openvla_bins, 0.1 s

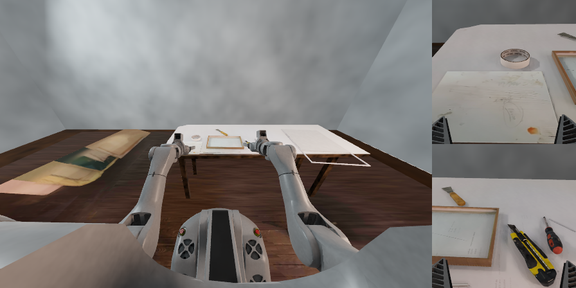R 259 1 871, 0 -8 100, 100 1 0, 119. L -220 25 878, -2 -4 100, 100 -1 2, 119. Base. Camera 547, 0 -86 -50

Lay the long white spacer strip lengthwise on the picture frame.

128 128 128 128 128 128 252 128 128 128 128 128 128 253 132 128 128
